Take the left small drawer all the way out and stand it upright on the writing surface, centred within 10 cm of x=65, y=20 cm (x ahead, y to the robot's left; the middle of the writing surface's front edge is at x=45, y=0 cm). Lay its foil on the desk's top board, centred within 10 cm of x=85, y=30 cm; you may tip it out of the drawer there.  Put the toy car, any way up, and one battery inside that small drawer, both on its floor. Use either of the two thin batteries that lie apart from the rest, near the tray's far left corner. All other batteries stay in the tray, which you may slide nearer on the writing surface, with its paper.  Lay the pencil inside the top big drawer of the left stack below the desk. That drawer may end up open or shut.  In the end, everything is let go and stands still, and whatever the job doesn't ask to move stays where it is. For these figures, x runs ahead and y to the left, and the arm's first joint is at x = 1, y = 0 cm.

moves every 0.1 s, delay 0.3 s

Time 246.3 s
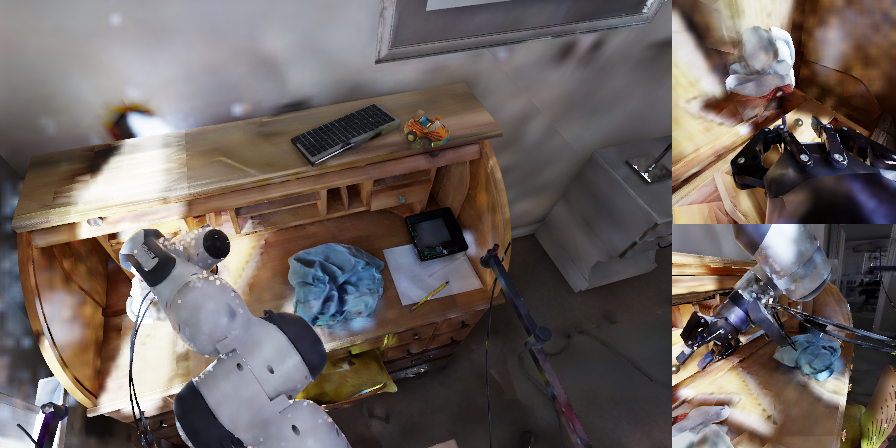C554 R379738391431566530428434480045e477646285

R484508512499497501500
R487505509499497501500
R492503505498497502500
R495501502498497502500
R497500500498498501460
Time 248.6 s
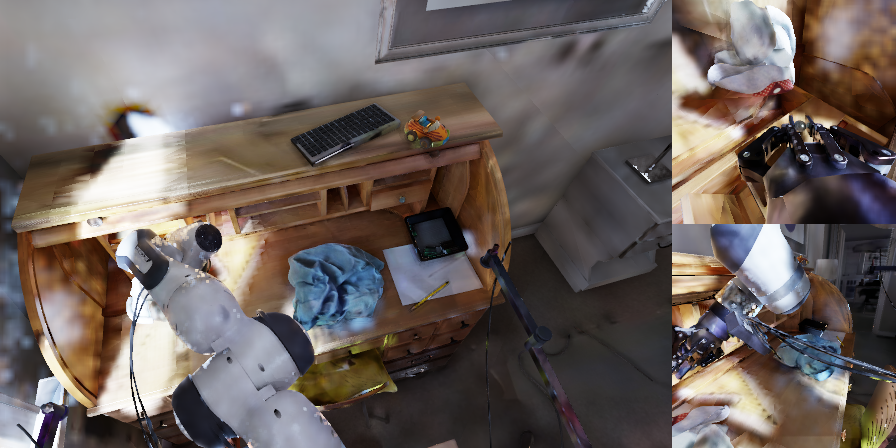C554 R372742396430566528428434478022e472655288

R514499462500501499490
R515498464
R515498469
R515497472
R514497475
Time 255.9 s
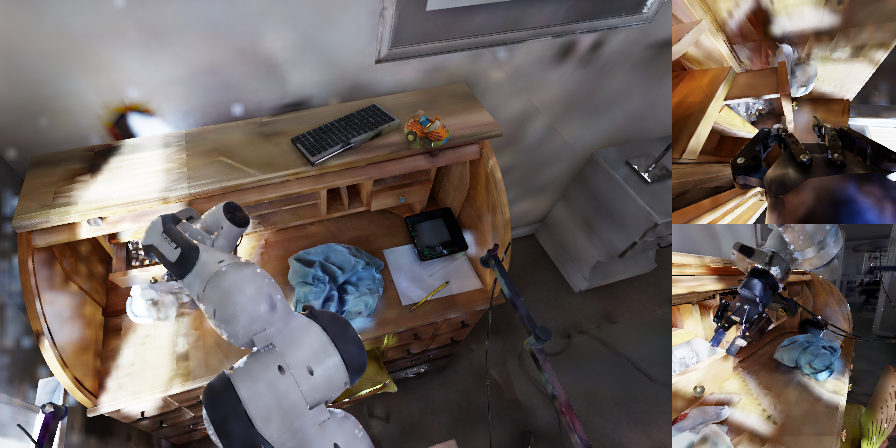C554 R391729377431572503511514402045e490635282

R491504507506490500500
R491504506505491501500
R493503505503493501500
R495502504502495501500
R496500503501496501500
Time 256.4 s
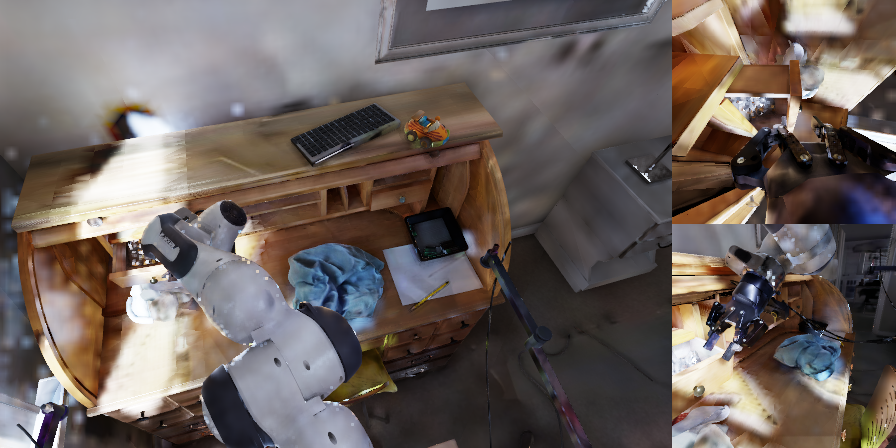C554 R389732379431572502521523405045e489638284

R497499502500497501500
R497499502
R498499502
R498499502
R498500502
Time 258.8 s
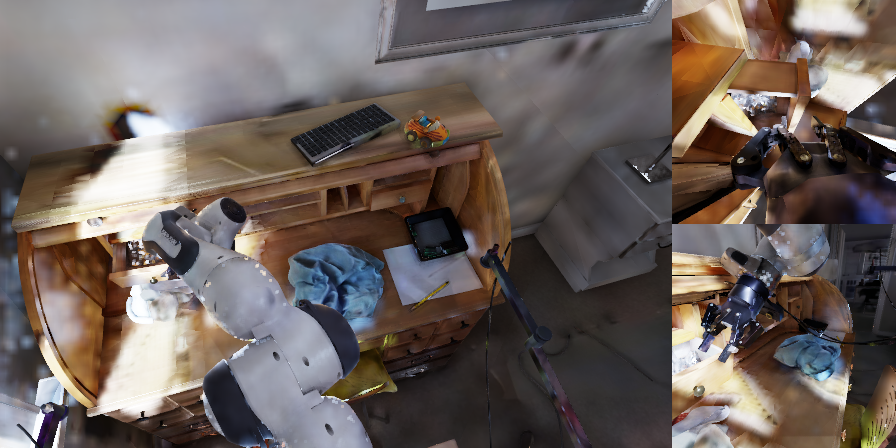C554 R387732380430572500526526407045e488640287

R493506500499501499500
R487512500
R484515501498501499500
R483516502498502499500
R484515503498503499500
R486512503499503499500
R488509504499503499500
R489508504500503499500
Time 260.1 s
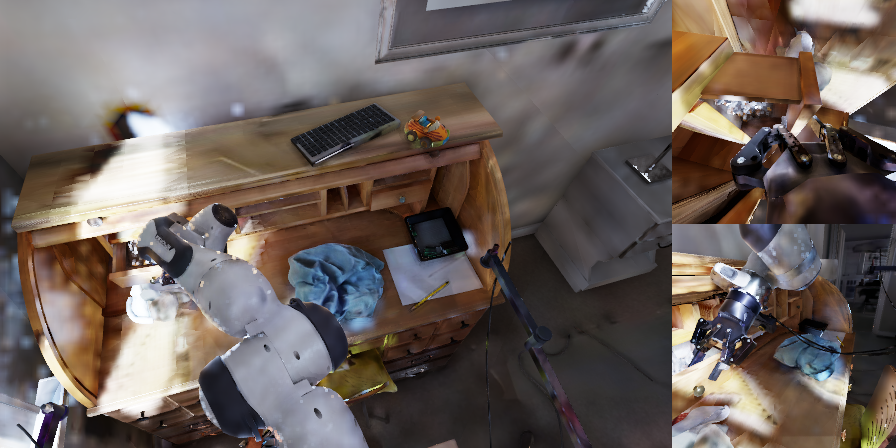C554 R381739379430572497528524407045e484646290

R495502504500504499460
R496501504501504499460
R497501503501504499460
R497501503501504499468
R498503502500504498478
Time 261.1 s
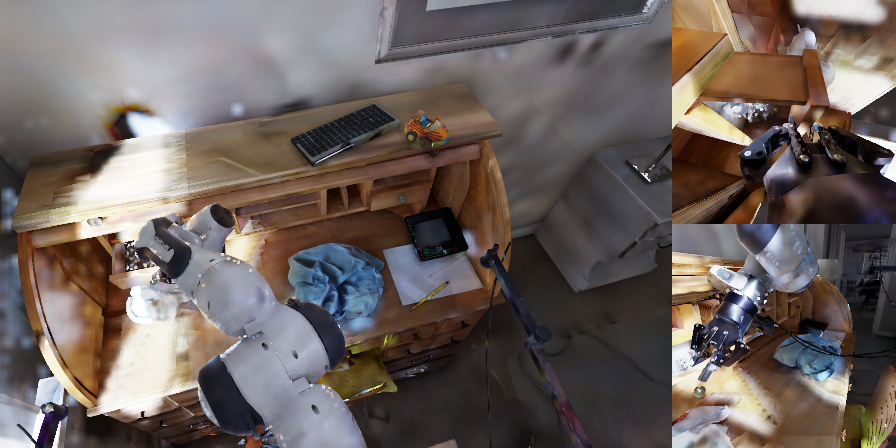C554 R379740380430571497528524407018e483648291

R498504501500503498490
R499504500
R500504500
R501504500
R501504500
R501504500
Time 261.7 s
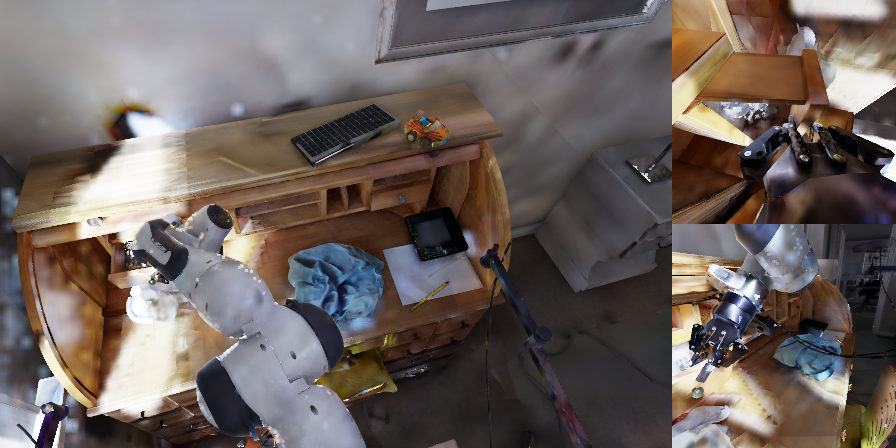C554 R378740380430572499526523406018e483648290

R501504500
R501504500
R501504500
R501504500
R502502497
R503500494
R505498486498501499490
R507496477497501498490
R511498466494500498490
R515500456493499497490
R521496449492499497490
R526491445491499498490
R524488453492499499490
R526480453493500500490
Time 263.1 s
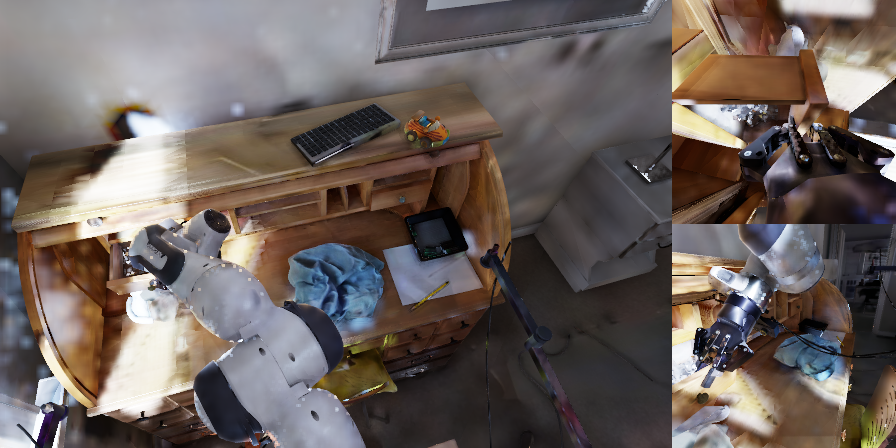C554 R379742375432573497526520405019e483645288

R528473452493501501490
R529465450493502502490
R523464460495502502490
R526453455496507503490
R529445449496512503490
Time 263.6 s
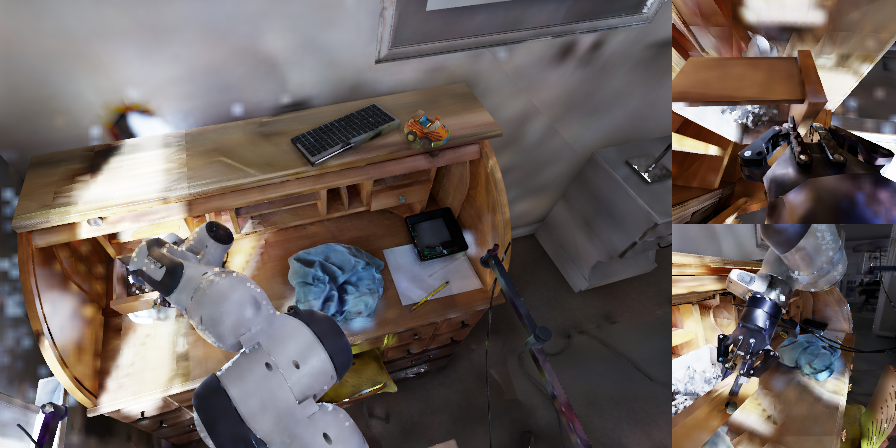C554 R385743361435576492526511404018e487637282

R531436445496518504490
R527446456497515503490
R528443456498517503490
R524439466496520504490
R521432474494523504490
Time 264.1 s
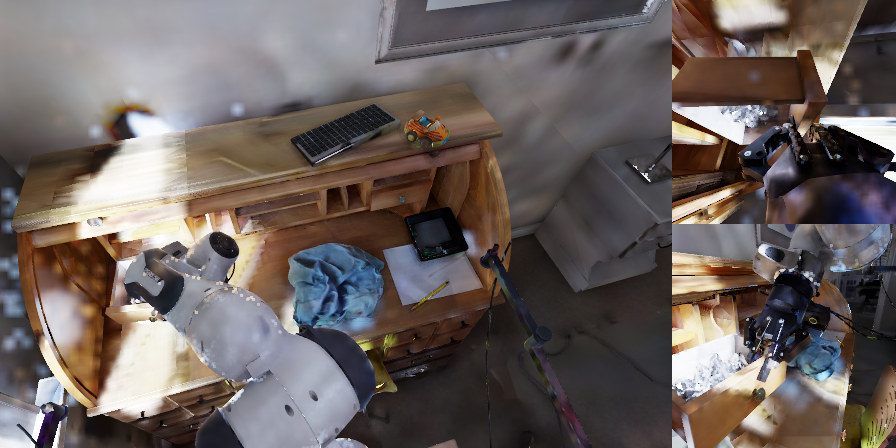C554 R392731349434575495514505401018e494626269

R515424483493524506490
R512420490492524506490
R510420494492524506490
R509421497492524505490
R508423498492525505490
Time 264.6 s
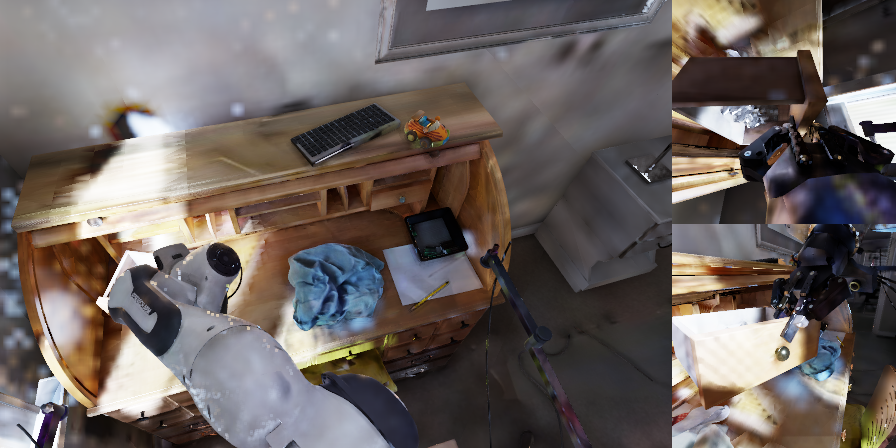C554 R396714341432573505491498400018e502617253

R508423499492525506490
R507423501491525506490
R507422503491524506490
R507422505491524506490
R506423504491524506490
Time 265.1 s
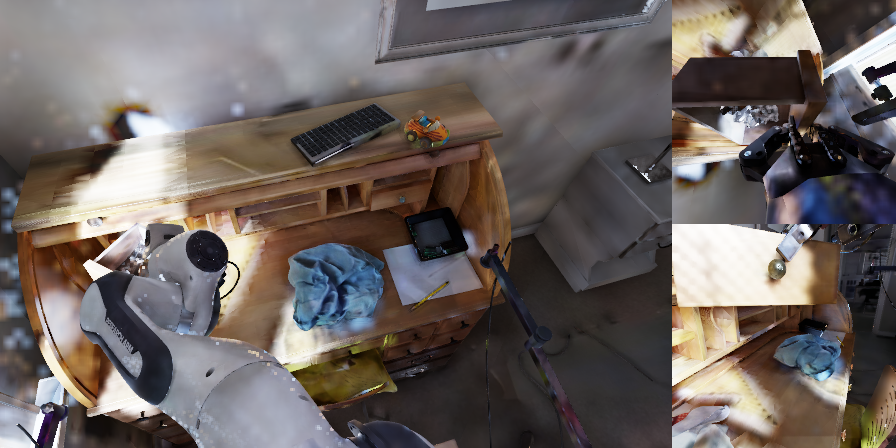C554 R397686341432570519459484410018e510614240

R504426506490523506490
R502429507489521506490
R496436515488519508490
R491443523487517510490
R484455531488513511490
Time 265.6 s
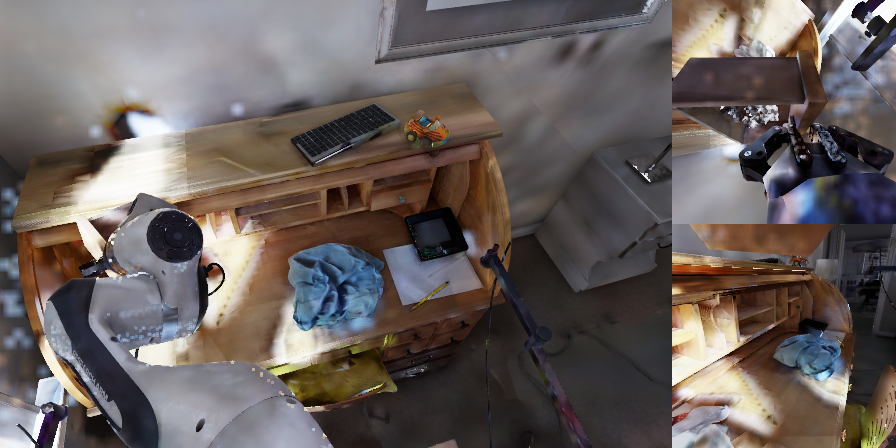C554 R397663344434568531437472428018e513613233

R478466537489509512490
R476475538490506511490
R473480540490504512490
R471480541491503514490
R468478542491503516490
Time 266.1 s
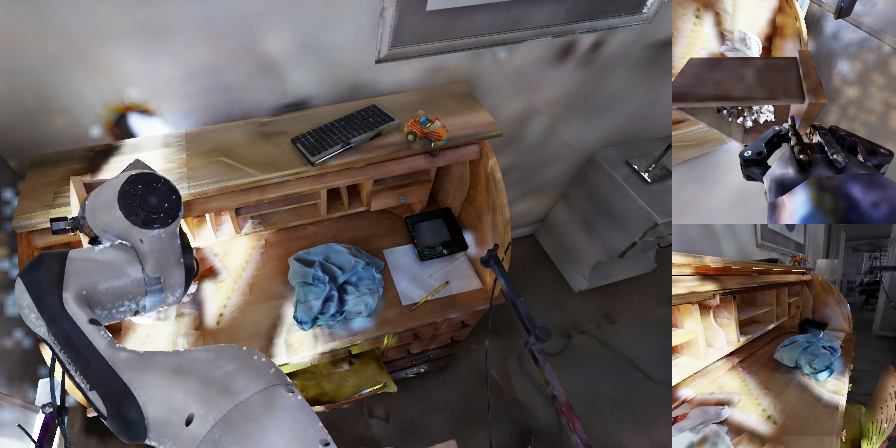C554 R393644352432564537428452450018e510614237

R475479533494502513490
R474477534494502514490
R473476535494502515490
R469473539493502517490
R475476532495502514490
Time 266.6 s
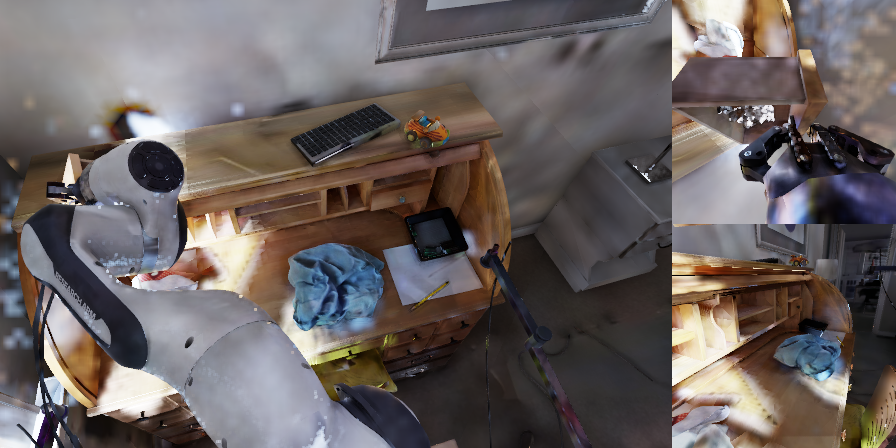C554 R385643364427559534432439459018e505616250

R474476534495502515490
R472475536494502516490
R469473539494503518490
R474475532495502515490
R473475534495502515490
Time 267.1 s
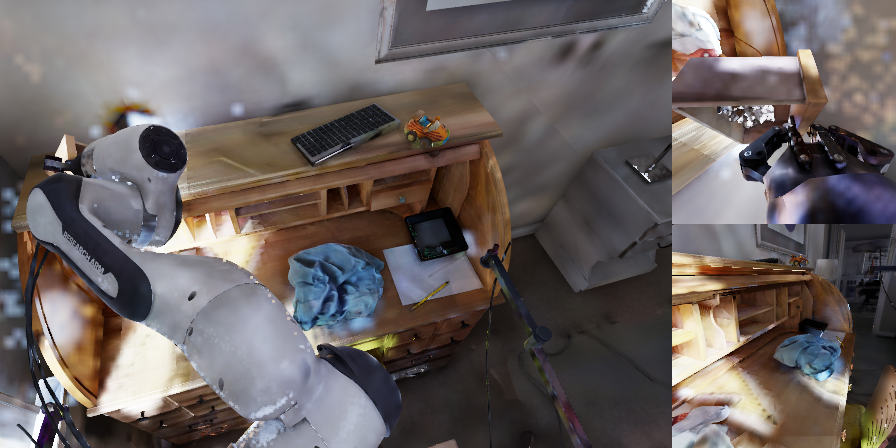C554 R376640377420551533440427468018e499622264

R472474535494502516490
R469471540494503518490
R475473532495502515490
R476474536494502518490
R477473540493503521490
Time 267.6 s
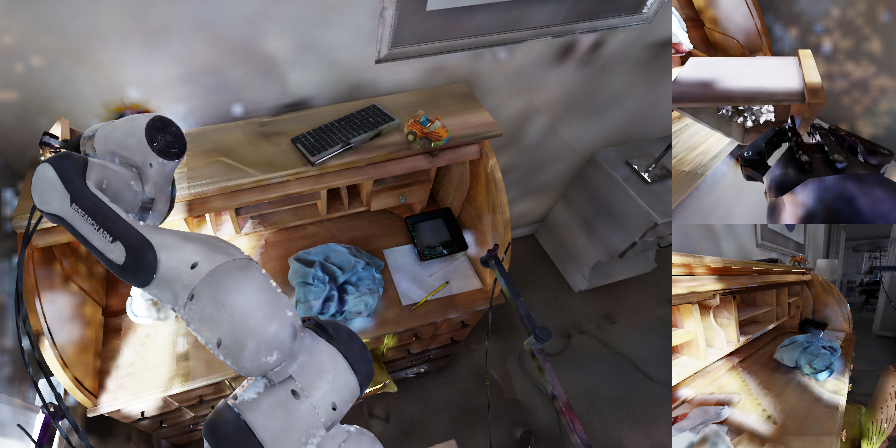C554 R368638387416543532448418476018e493629274

R482473535494502519490
R493477532493502522490
R503479528492501525490
R516481523491501528490
R527483520492500529490
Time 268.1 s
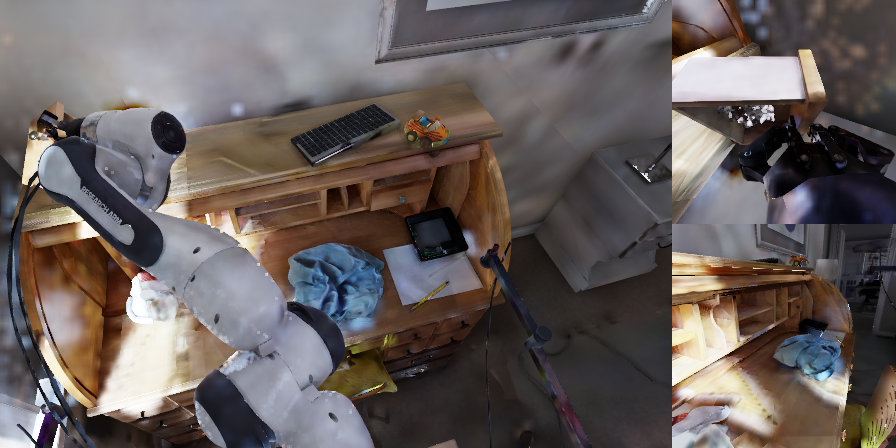C554 R359636399411531533463408487018e485642286

R533485517493500528490
R534488512493500526490
R531490508494500523490
R526490504494499521490
R518488500497499515490
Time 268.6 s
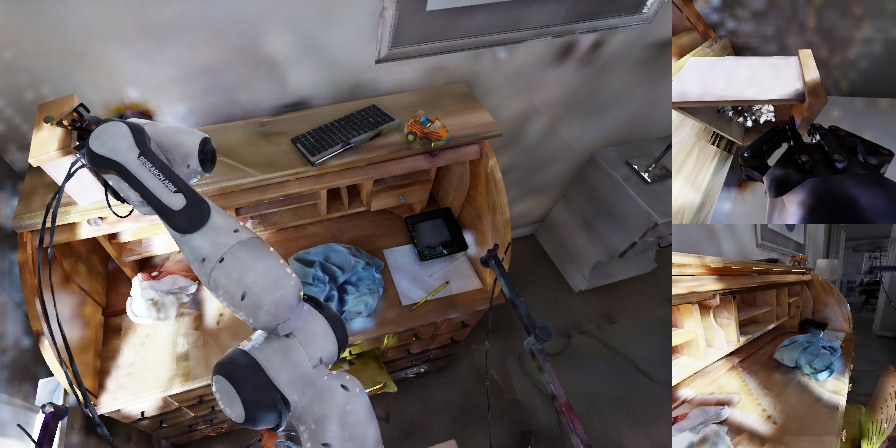C554 R364636409405506532494400501018e488648293

R515486499498499514490
R513484498499499513490
R513482498499499513490
R512481498500499511490
R513481499500499511490
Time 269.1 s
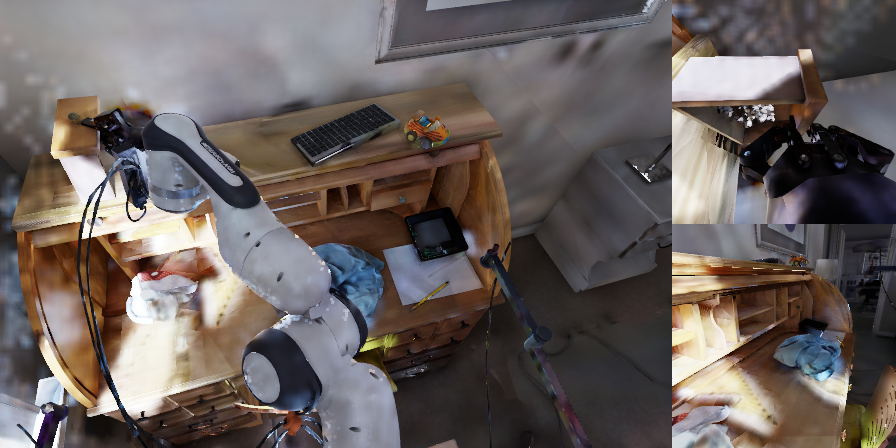C554 R371639413406490533514402510018e496649297

R513480498500499511490
R513480498501499512490
R512479498501498511490
R512478497502498510490
R510477496503498508490
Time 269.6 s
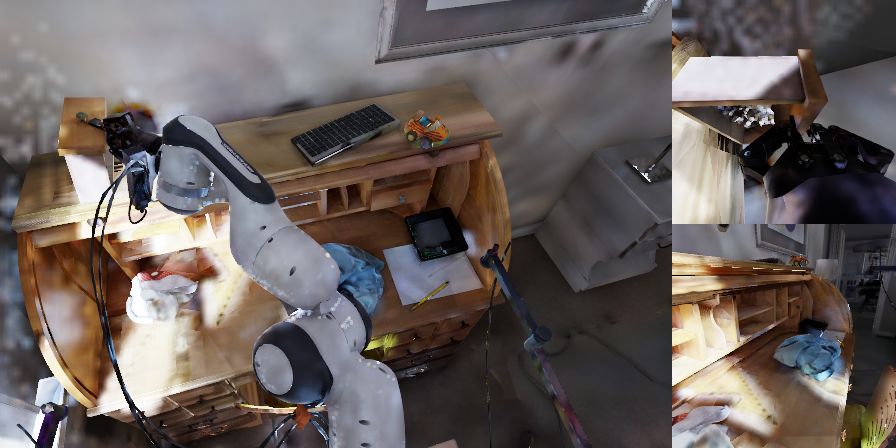C554 R374640414408483535524404515018e499650299

R508476494504498507490
R507475493504498506490
R506475493504498506490
R507475493504498506490
R507476494504498505490
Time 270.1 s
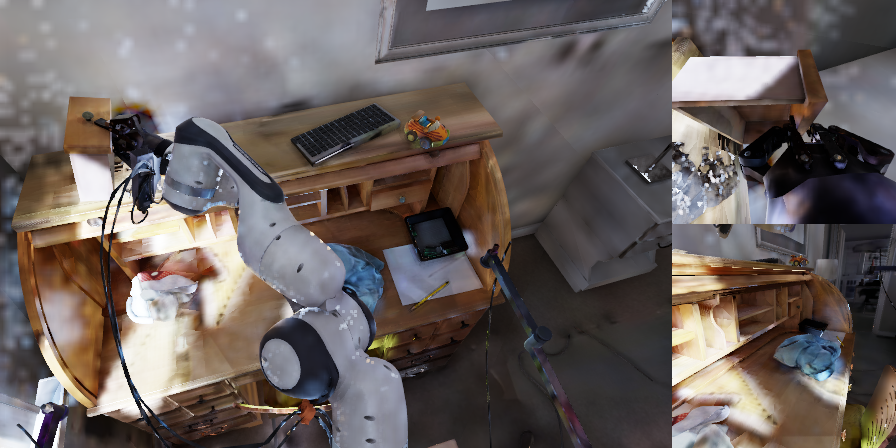C554 R375641416409479536528406517018e500651301

R507476494504498505490
R507476494504498505490
R506475492505498503490
R506474490506498502490
R503470485508498496490
R501466480510498491490
R498462474512498484490
R495460470512498480490
R494461468512499476490
R495462467512500475490
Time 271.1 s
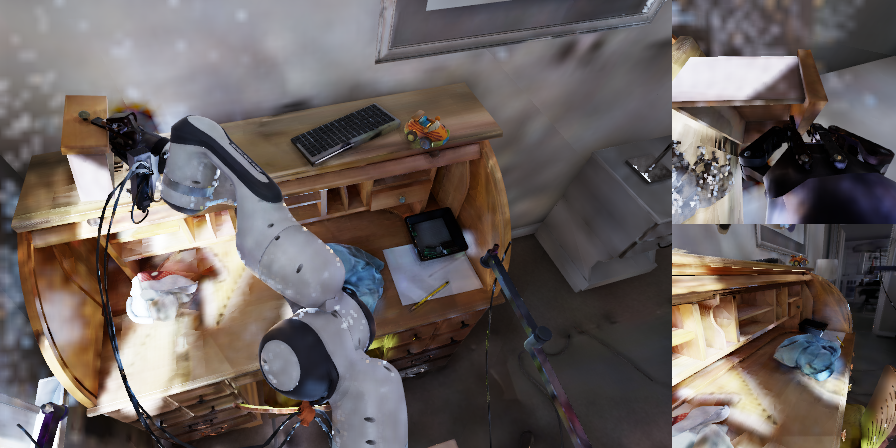C554 R375639414408482534524404513018e500650299

R501467466512500475490
R508472464512499476490
R520482461512497478490
R530491456511494480490
R531497460509493483490
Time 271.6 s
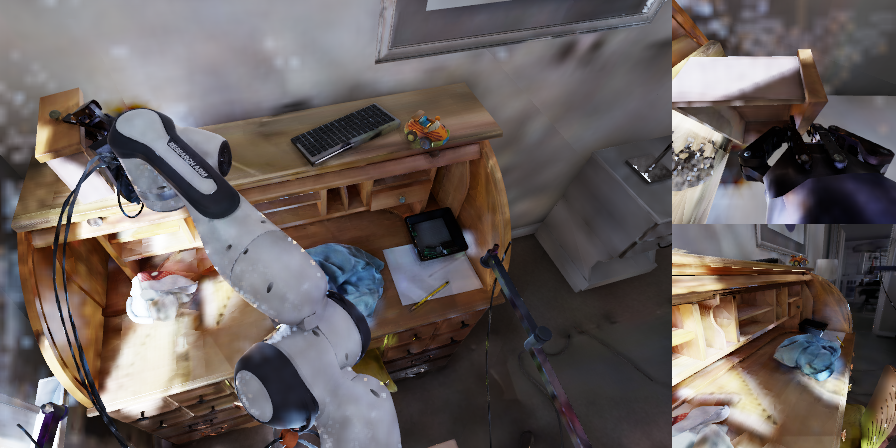C554 R370630404405503530495400497018e496641291

R537503458508492484490
R539506455510491484490
R540508453511490484490
R541508450511490484490
R542507448511490485490
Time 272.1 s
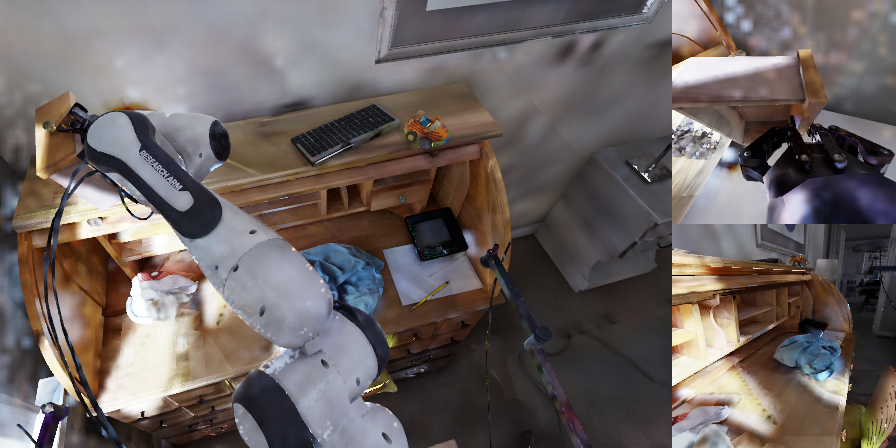C554 R375628394405519527477404485018e500631280

R541505448511490486490
R541505447512490486490
R541505447512490486490
R540504449512490487490
R540504448512490487490
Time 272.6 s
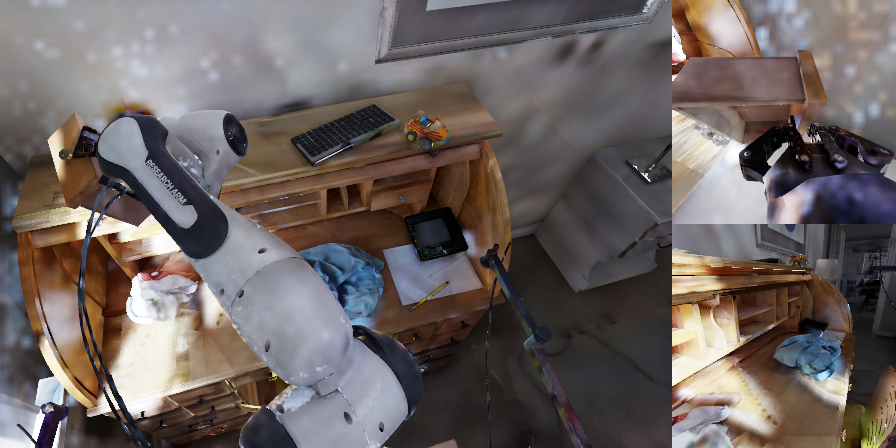C554 R386632381408533519463412471018e506622268

R541504448512489487490
R539504450512490488490
R540507451512489488490
R540511452513488488490
R536511457512489489490
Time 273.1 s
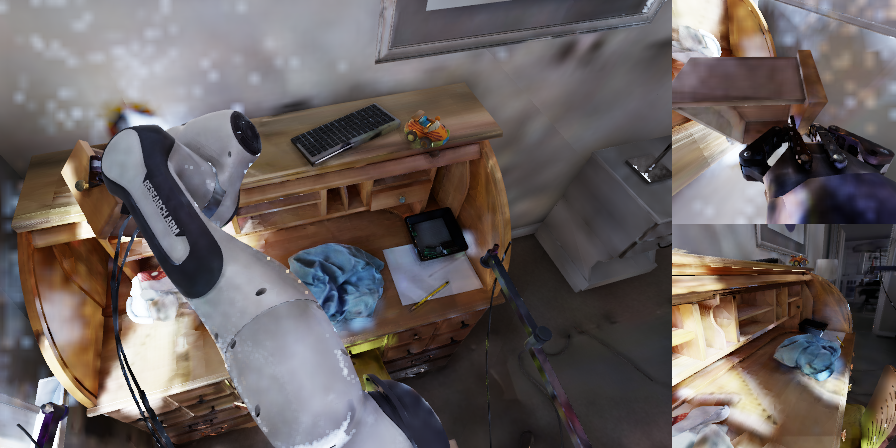C554 R397636366412547513453424456018e508616252

R536519462513488490490
R535525466514487491490
R531524471513488492490
R529529477513487494490
R527532481513486495490
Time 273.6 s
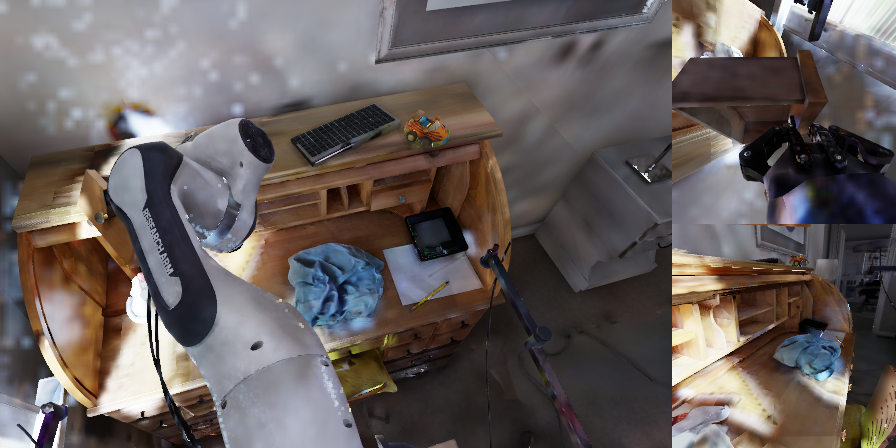C554 R407641354418557508450436441018e508614239

R525534484512485496490
R523537487512484497490
R521537489512484498490
R520538490512483499490
R514525491509486500490
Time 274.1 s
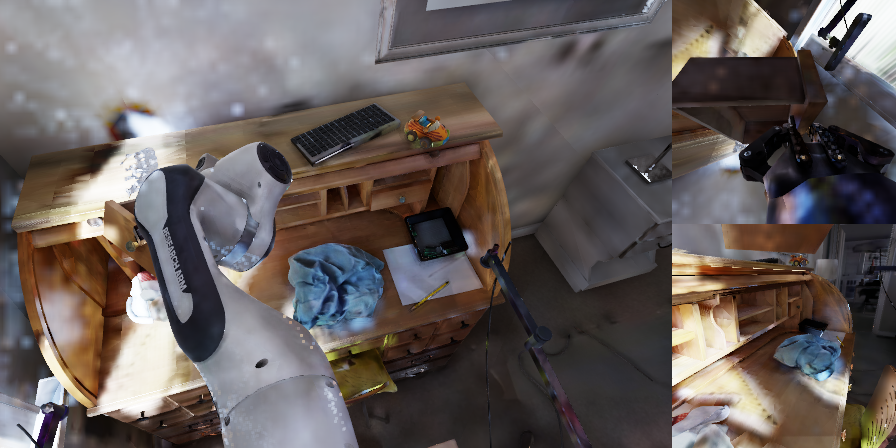C554 R416656350422562505454449427018e509614234

R512525492509486500490
R512527493510485501490
R514532494511484500490
R511524495509487501490
R512526496509487501490
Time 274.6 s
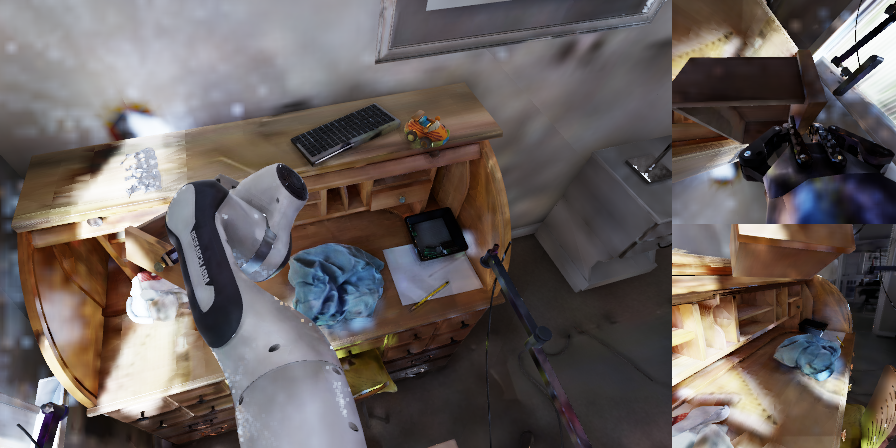C554 R422671349424565500464458417018e509614236

R512527497510486501490
R514533498512484500490
R510524498510487501490
R510526499510487501490
R511528500511487501490
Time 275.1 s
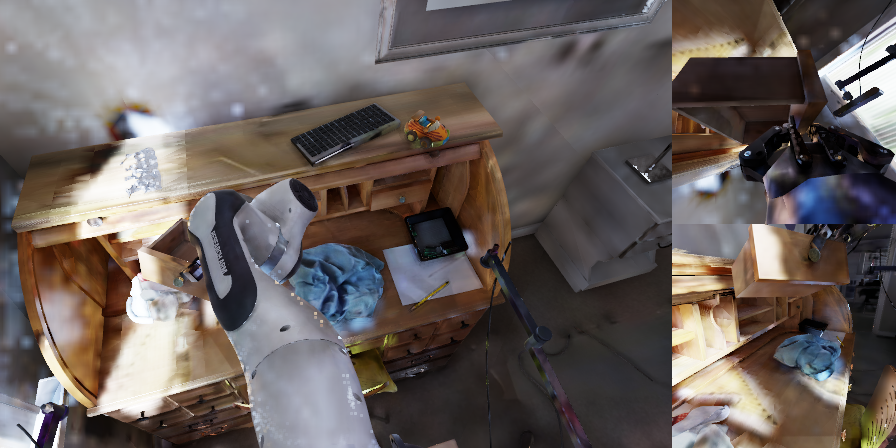C554 R427685348426567494476466409018e510614241

R513533501513486500490
R510524501511489501490
R510526501511488501490
R511528502511487500490
R513533502512486500490
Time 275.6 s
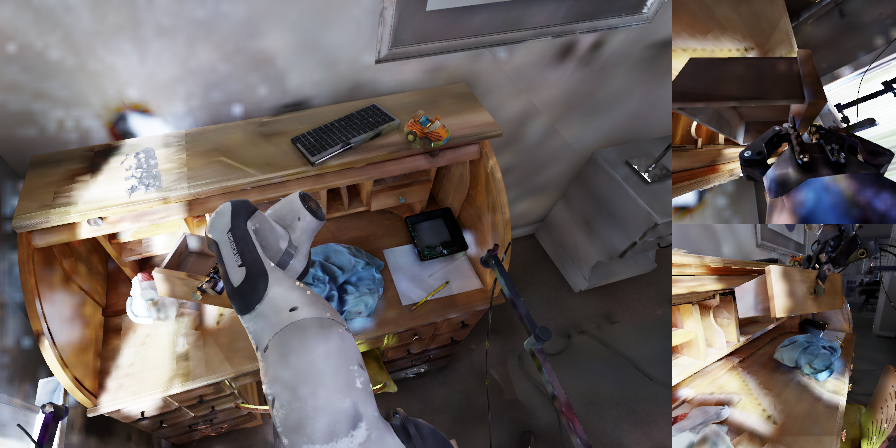C554 R432699348428569490489474404018e511614247

R510525502510489501490
R510527502510489501490
R511529502511488501490
R512533502512486500490
R509524502510489501490
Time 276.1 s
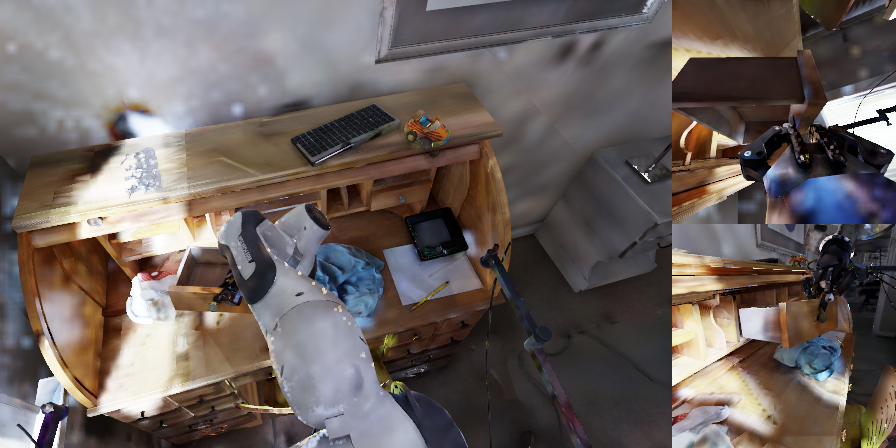C554 R436713349431571486502483401018e512616253

R507526503509490501490
R506529504508491501490
R507535504509490501490
R505526503507492501490
R504528504506493502490
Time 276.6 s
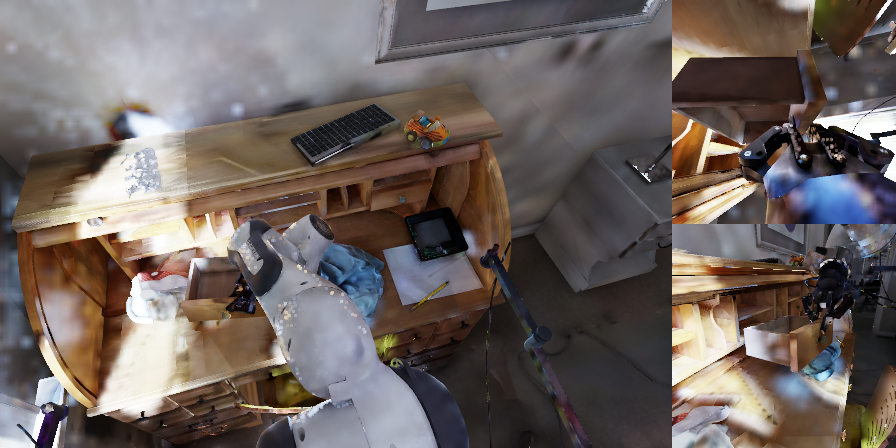C554 R440726349434573485512490401018e512618260

R503530506506494502490
R502534507506494502490
R500525506505495502490
R498527508504496502490
R497528510504497503490
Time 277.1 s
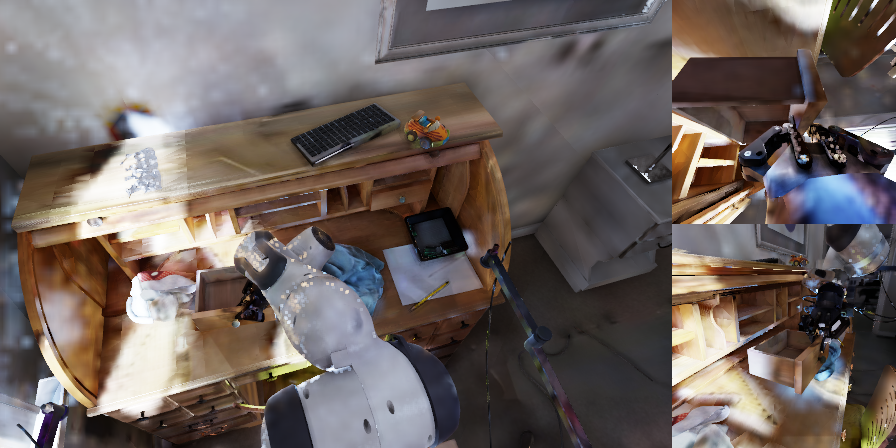C554 R442741350436575483520495402018e513622269

R495533513504497503490
R495524512504498503490
R494525512503498504490
R494522513503499504490
R494521513503499504490
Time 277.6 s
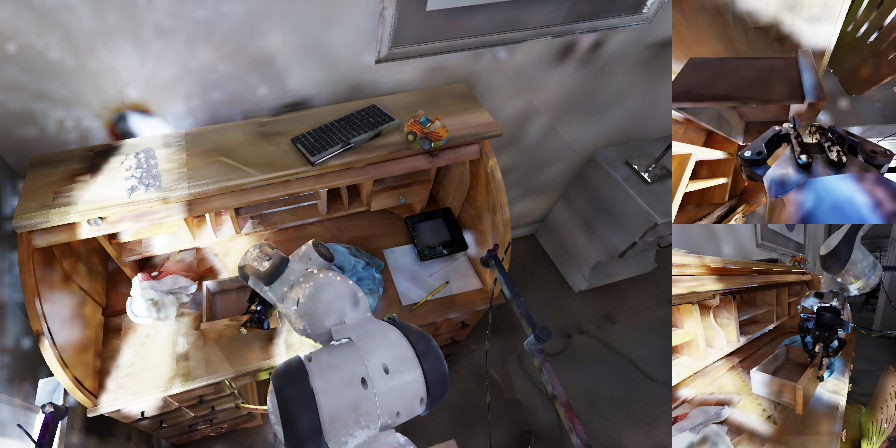C554 R443756351437576483522496403018e513627279

R494517512503499504490
R493513511503499504490
R494509510504499505490
R494504509504499505490
R495499508504499504490
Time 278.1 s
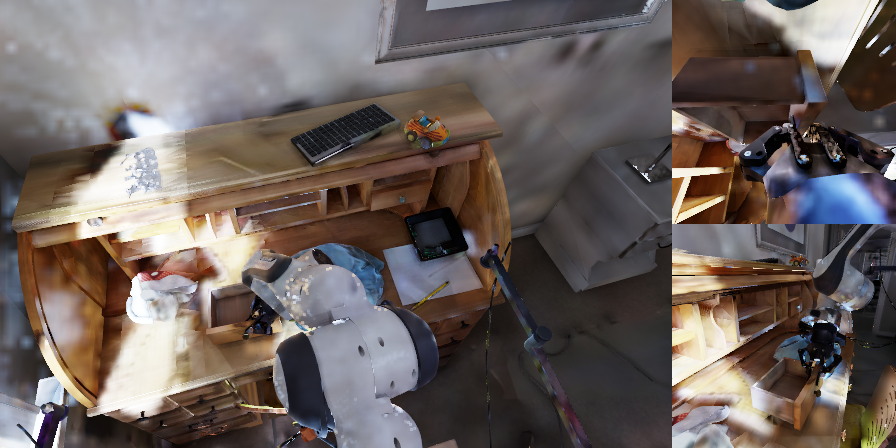C554 R443769352438576482523496403018e512633287

R495497508503500504490
R495496508503500504490
R495497508503500504490
R495498507504499504490
R496499506504499504490
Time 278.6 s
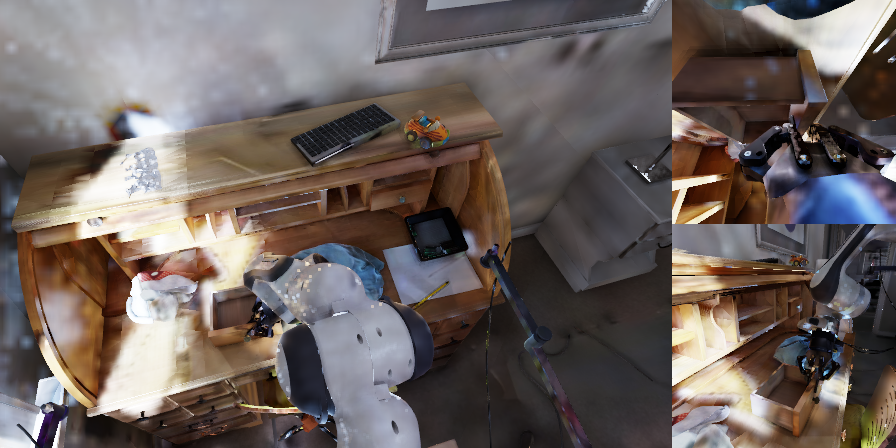C554 R443774352438576482523496403018e512637291

R496501506503499503490
R496501506503499503490
R496501506503499503490
R496501505503499503490
R497501505503499503490
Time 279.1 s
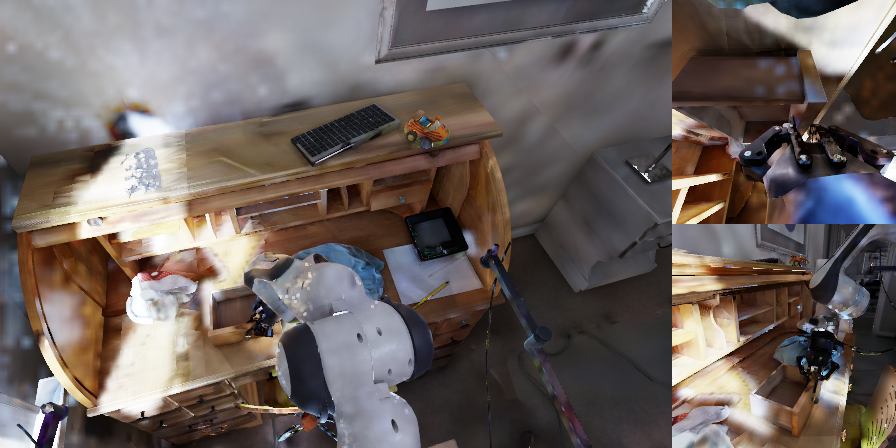C554 R442774353437576482523497403018e512637291

R497501505503499503490
R497501505503499503490
R497501505503499503490
R497501505503499503490
R497501505503499503527
R497501505503499503527
R497501505503499503527
R497500504502500503518
R498498504502500502509
R499497503
R499496502
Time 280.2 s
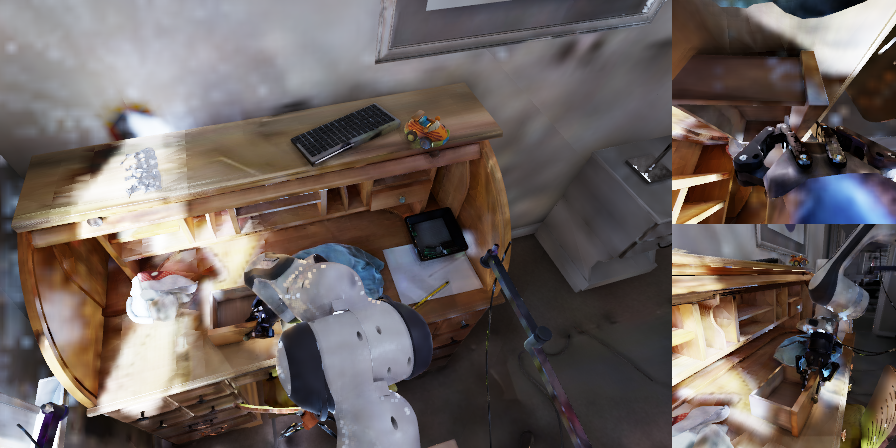C554 R442775354436575483524498403041e512638292

R499496501
R499496501
R500496500
R501497500
R501497500
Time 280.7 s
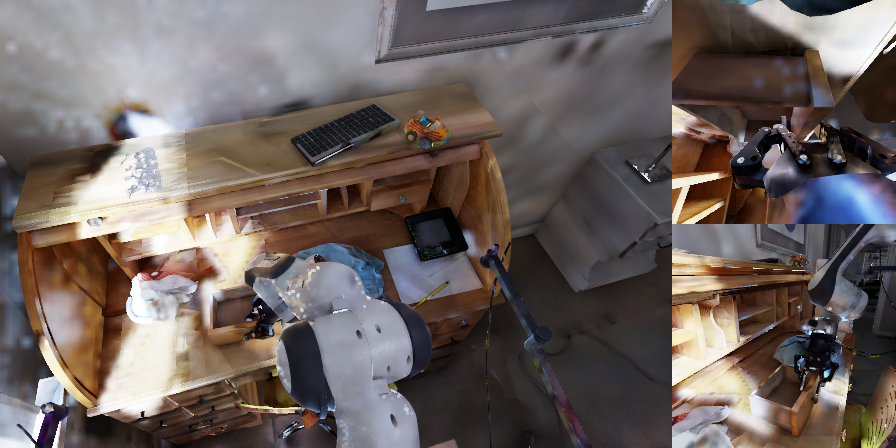C554 R441775354436575484524499403045e512638293

R510487502
R518477504
R530458506
R538441505
R543431504499500501500
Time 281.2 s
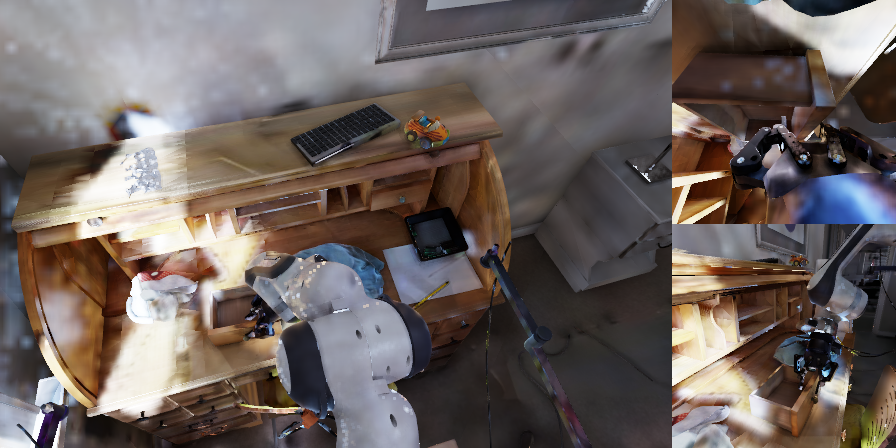C554 R441775355435575484523499403045e512638293

R547430503498502500500
R548445504496508498473
R547462505495512496473
R535479498495510496476
R533490501494513496486
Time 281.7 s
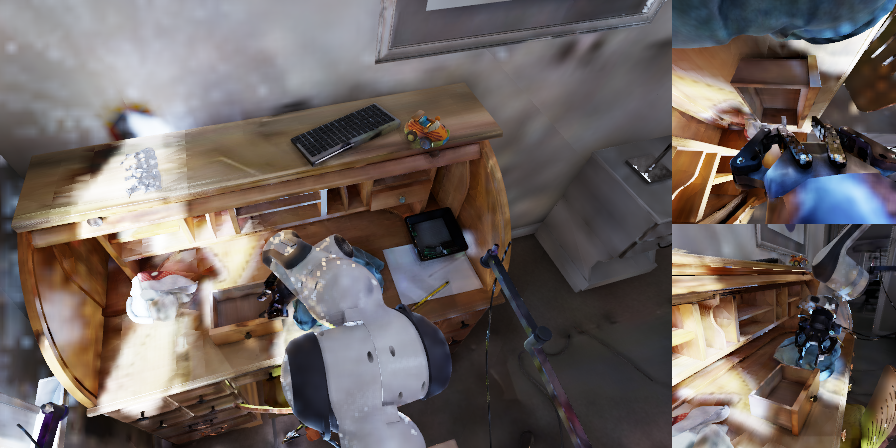C554 R452759363434574488522504402045e515631285

R534496506494517496500
R530498506495515496500
R533498511496518496500
R535498515496521496500
R529497512497518497500
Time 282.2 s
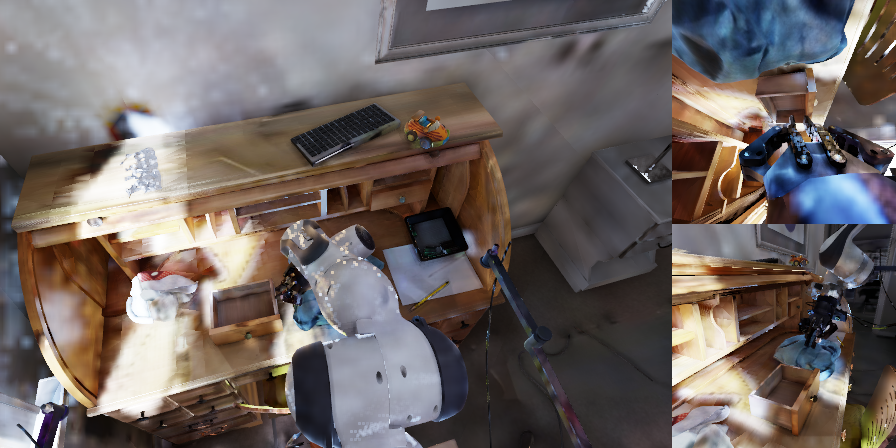C554 R466751370435576498505501400018e518627279

R532497514497520497500
R534497516497521497500
R529497512497518498500
R531498515496519498500
R533498518496521498500
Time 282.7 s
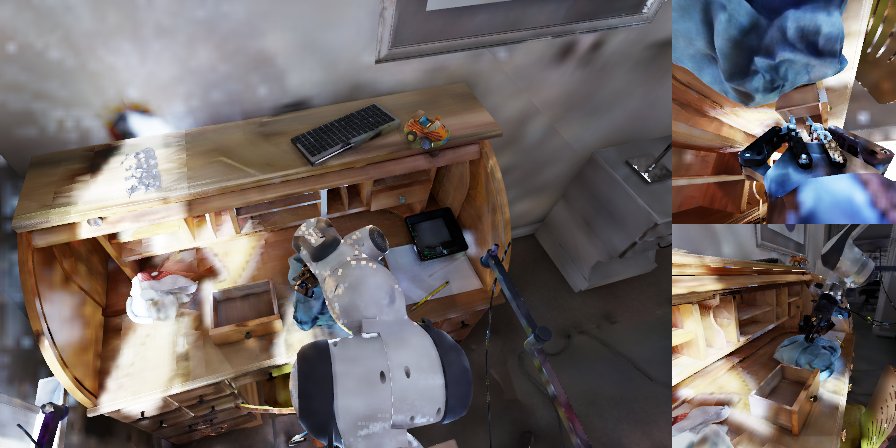C554 R477752379439579510483500401018e519627279

R528498516497519498500
R530499520497519498500
R532500523497521498500
R527500521497518499500
R530502523497518500500
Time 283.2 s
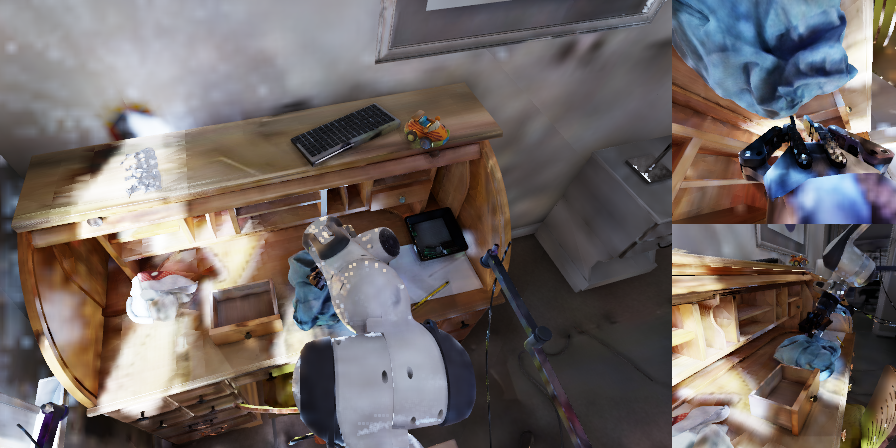C554 R488752386446581522461499408018e520627280

R532504526497519500500
R530504524497517501500
R532505526497517501500
R534506527497517502500
R533505526498516502500
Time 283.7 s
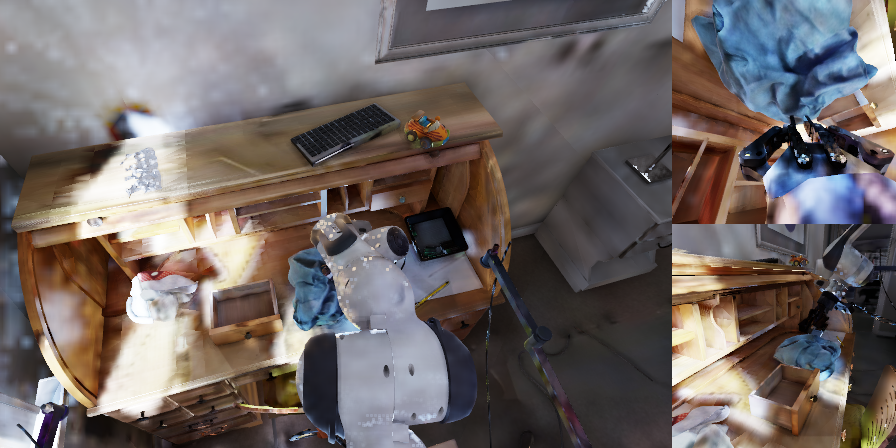C554 R498752393453583531444499417018e521628281

R535506527498516503500
R537506528498516504500
R538506527498516505500
R541507528498515506500
R542507528498515506500
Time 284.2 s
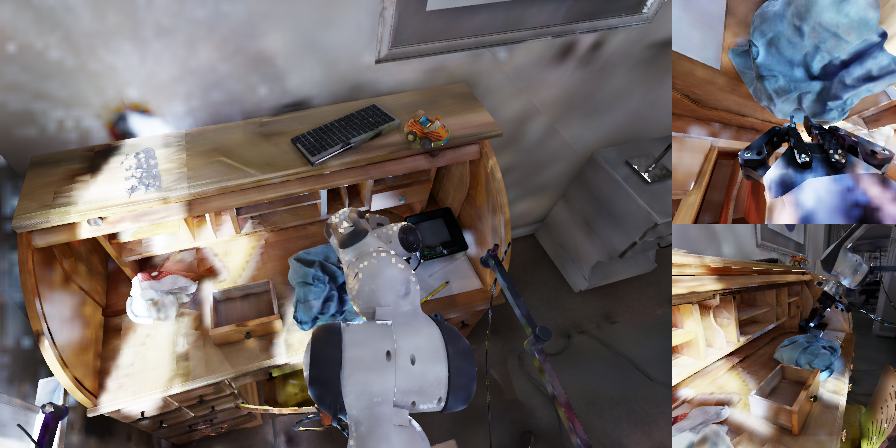C554 R512753403460583538429498430018e523632286

R542508528498514507500
R542508529498513508500
R541508528498513509500
R541507528498512510500
R530505521498509509500
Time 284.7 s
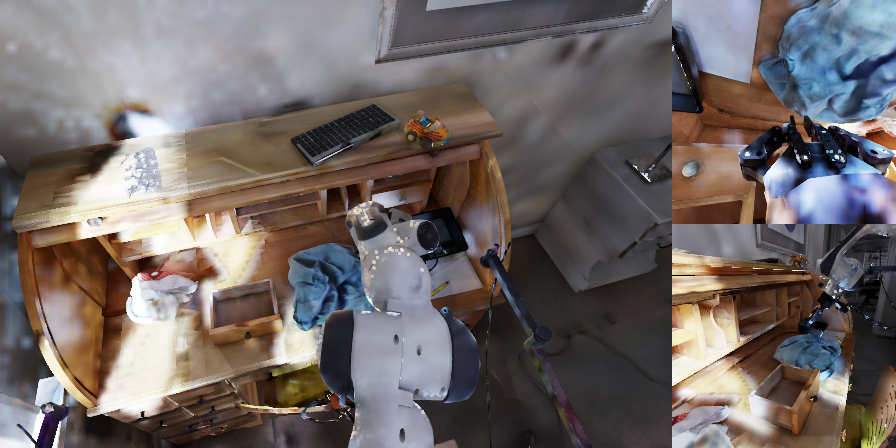C554 R527755412464582545418495443018e527637291

R530505521498508509500
R531505522498509510500
R536506525498510510500
R529505520498508509500
R531506521498508509500
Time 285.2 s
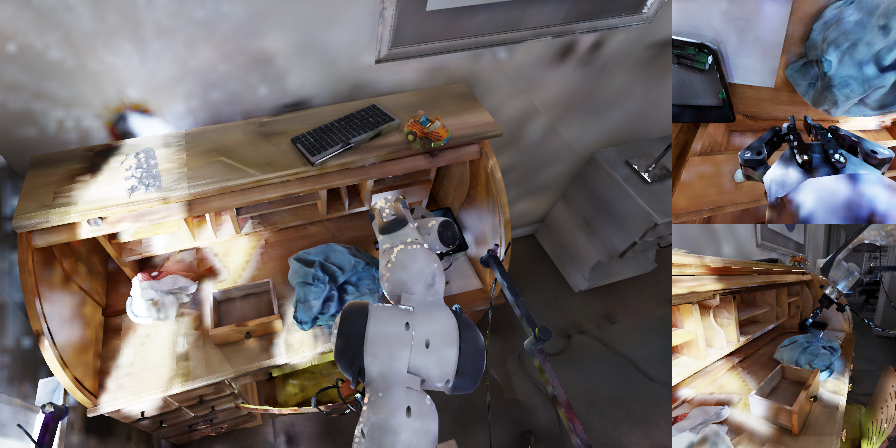C554 R541757421465580549412490454018e532644296

R533506522498509510500
R538506525498510510500
R530506519499508509500
R531510521499507508500
R532513522498506508500
